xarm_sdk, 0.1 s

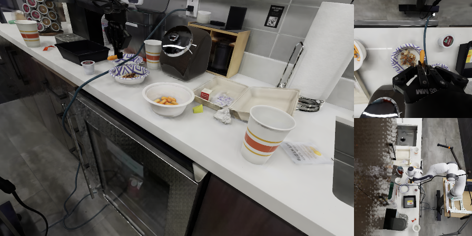R 604 -95 91, -1 3 -100, 1 100 3, 12. Camera 207 -687 304, 66 48 -58, 64 -76 10
arm.set_servo_cartesian([603.5, -95.5, 91.0, 178.4, -0.9, 179.6])
arm.set_gripper_position(116)

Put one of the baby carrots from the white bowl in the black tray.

arm.set_servo_cartesian([601.4, -56.4, 93.9, 179.6, 0.3, 174.7])
arm.set_gripper_position(0)
